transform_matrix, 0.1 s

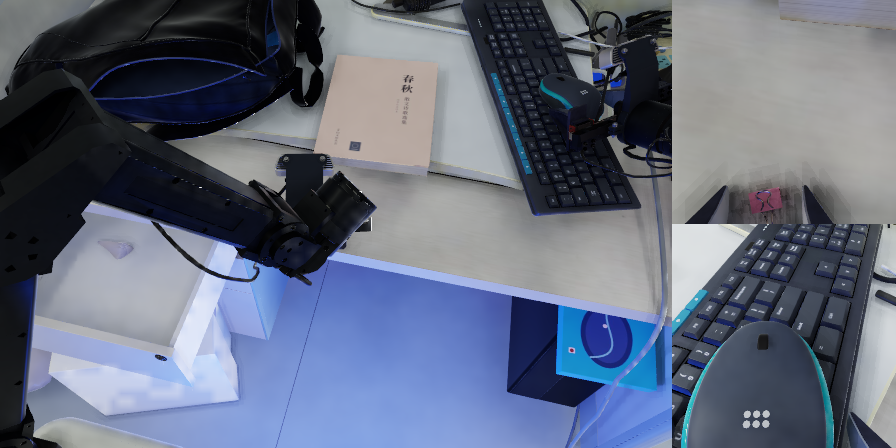R 608 -260 405, 71 56 -44, 62 -79 -1, 87. L 390 96 311, 68 18 -71, 26 -97 0, 40. Camera -25 -39 935, 55 12 -83, 22 -98 0
right matrix: 0.347 0.617 0.707 0.608 0.262 -0.787 0.558 -0.260 0.900 -0.008 -0.435 0.405; gripper: 0.087
left matrix: 0.687 0.257 0.680 0.390 0.179 -0.966 0.184 0.096 0.704 -0.005 -0.710 0.311; gripper: 0.040

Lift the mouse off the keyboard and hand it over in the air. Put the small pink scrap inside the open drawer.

right matrix: 0.348 0.615 0.707 0.608 0.262 -0.788 0.557 -0.260 0.900 -0.008 -0.436 0.404; gripper: 0.084
left gripper: 0.034
